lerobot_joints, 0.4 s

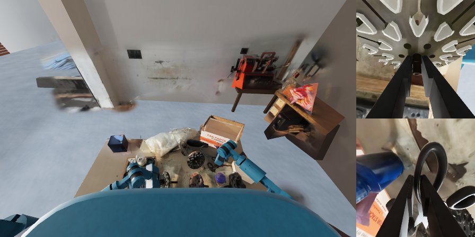R joints 121 -89 51 63 13 -79 -23, 494 -316 62, 20 -1 -98, -83 54 -17, 9. L joints -87 -88 144 -102 -9 78 26, 322 114 80, 6 -38 -92, -98 -18 1, 13. Torso joints 432. Base. Camera 60 1 936, 72 0 -70, -1 -100 0
{"right_j1.pos": 121.2, "right_j2.pos": -89.2, "right_j3.pos": 50.9, "right_j4.pos": 62.8, "right_j5.pos": 12.6, "right_j6.pos": -78.8, "right_j7.pos": -22.8, "right_grip.pos": 13, "left_j1.pos": -86.7, "left_j2.pos": -87.8, "left_j3.pos": 143.8, "left_j4.pos": -102.4, "left_j5.pos": -9.0, "left_j6.pos": 78.1, "left_j7.pos": 26.2, "left_grip.pos": 19, "t1.pos": 431.6, "forward.pos": 0.0, "left.pos": 0.0, "turn_left.pos": 0.0}

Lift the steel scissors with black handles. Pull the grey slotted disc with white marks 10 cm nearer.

{"right_j1.pos": 121.2, "right_j2.pos": -89.2, "right_j3.pos": 50.9, "right_j4.pos": 62.8, "right_j5.pos": 12.6, "right_j6.pos": -78.8, "right_j7.pos": -22.8, "right_grip.pos": 0, "left_j1.pos": -86.6, "left_j2.pos": -87.8, "left_j3.pos": 143.7, "left_j4.pos": -101.7, "left_j5.pos": -9.0, "left_j6.pos": 77.4, "left_j7.pos": 26.5, "left_grip.pos": 0, "t1.pos": 431.6, "forward.pos": -0.2, "left.pos": 0.1, "turn_left.pos": 0.0}
